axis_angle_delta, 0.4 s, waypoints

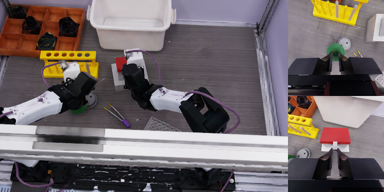R 374 -11 125, 88 23 -41, 25 -97 0, 14. L 271 198 103, 68 24 -70, 29 -96 -4, 19. Camera -391 -88 1284, 50 2 -87, 5 -100 0

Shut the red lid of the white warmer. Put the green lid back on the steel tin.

right position: 0.3 0.3 -0.4; rotation: 0.23 -0.95 -0.20 8.1; gripper: 1.0
left position: 0.2 -0.5 1.0; rotation: -0.49 -0.84 -0.22 2.2; gripper: 0.0
